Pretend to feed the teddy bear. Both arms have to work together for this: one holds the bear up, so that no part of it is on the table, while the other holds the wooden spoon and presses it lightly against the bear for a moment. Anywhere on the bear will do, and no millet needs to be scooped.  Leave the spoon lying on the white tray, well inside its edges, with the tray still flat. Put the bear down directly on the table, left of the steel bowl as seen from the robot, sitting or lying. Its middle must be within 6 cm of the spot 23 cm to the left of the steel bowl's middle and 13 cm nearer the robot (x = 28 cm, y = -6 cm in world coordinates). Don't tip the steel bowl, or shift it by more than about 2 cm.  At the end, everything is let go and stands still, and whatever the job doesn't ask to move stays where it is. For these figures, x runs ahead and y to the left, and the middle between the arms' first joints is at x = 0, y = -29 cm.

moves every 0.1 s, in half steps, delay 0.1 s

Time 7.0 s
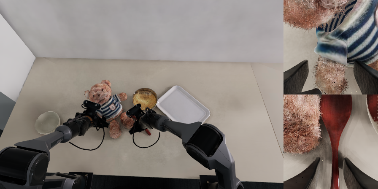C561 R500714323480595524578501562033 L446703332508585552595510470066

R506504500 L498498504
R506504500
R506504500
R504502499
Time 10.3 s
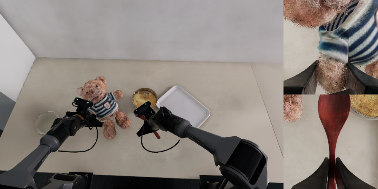C561 R510689313482596523579501561009 L442687327506585552595511472033

R489488500 L503494503
R496494501
hold
hold
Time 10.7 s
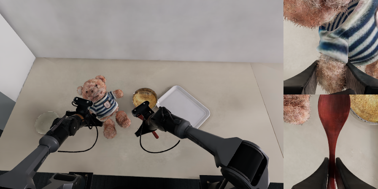C561 R508688312480595524579501562009 L442686327506585553595510472033

hold
R487494507500490503492 L492498488500494500490
R474488510498480504492 L481496477500492500490
R457482516500466508492 L471498464500490500490
R450484520498458510492 L466506452497490503490
R448484521500454511492 L468514445496490501490
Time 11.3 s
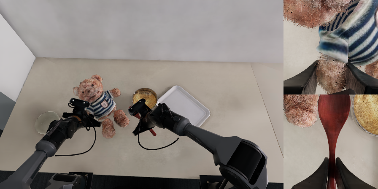C561 R503684314474594522570503571009 L439684325505583555597510477033

R447480522502454511492 L468514445496490501490
R450478522504454513492 L469516447496488501490
R448476524505454514492 L472516447496490501490
R447474525508454514492 L481516460496494501490
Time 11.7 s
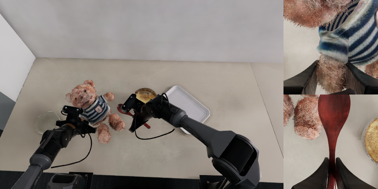C561 R494679319460591514547507588009 L434684316500583555598510484033

R445472527511456517492 L490516474494496503490
R438472528511460517492 L496514487
R434474529512464516492 L497512491
R443482524509472513492 L499510493
